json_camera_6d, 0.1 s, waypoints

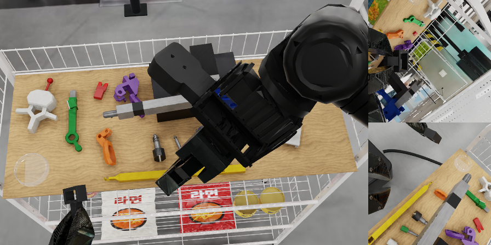R -24 86 662, -44 42 79, 57 -55 61, 11. L -160 141 642, 20 -85 48, 67 -23 -70, 15. Camera 774, 0 -43 -90
{"right": {"position": [-0.024, 0.086, 0.662], "rotation": [-0.690, -0.724, -0.003, 0.573, -0.549, 0.608], "gripper": 0.011}, "left": {"position": [-0.160, 0.141, 0.642], "rotation": [-0.711, -0.465, -0.528, 0.674, -0.234, -0.701], "gripper": 0.015}}

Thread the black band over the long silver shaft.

{"right": {"position": [-0.024, 0.086, 0.668], "rotation": [-0.690, -0.724, 0.010, 0.584, -0.548, 0.598], "gripper": 0.011}, "left": {"position": [-0.151, 0.092, 0.635], "rotation": [-0.865, -0.422, -0.272, 0.419, -0.309, -0.854], "gripper": 0.000}}
